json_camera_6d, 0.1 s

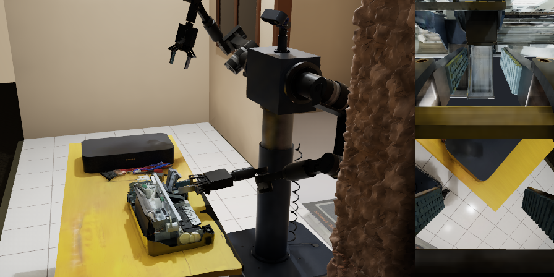R -149 -366 2275, -27 93 23, -83 -35 44, 84. L -108 191 1748, -94 17 -28, 32 32 -89, 41. Camera 873, 0 -94 -34
{"right": {"position": [-0.149, -0.366, 2.275], "rotation": [-0.493, 0.073, -0.867, -0.826, -0.353, 0.440], "gripper": 0.084}, "left": {"position": [-0.108, 0.191, 1.748], "rotation": [0.064, 0.930, 0.362, 0.323, 0.324, -0.889], "gripper": 0.041}}

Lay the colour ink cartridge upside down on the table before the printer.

{"right": {"position": [-0.149, -0.366, 2.275], "rotation": [-0.493, 0.072, -0.867, -0.825, -0.353, 0.440], "gripper": 0.084}, "left": {"position": [-0.108, 0.193, 1.748], "rotation": [0.064, 0.930, 0.363, 0.323, 0.325, -0.889], "gripper": 0.043}}
